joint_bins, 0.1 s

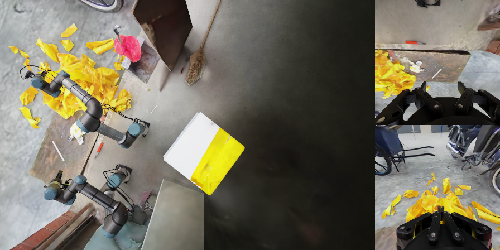R joints 72 -54 59 -135 -90 -179, 889 -401 540, 61 -21 -76, -33 -95 0, 3. L joints 72 -126 113 -103 -81 -17, 375 314 612, 46 2 -89, -2 100 1, 88. Camera -464 -387 2109, 1 -4 -100, -94 -35 0

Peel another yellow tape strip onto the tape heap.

128 128 129 126 128 128 125 128 128 128 128 128 128 255
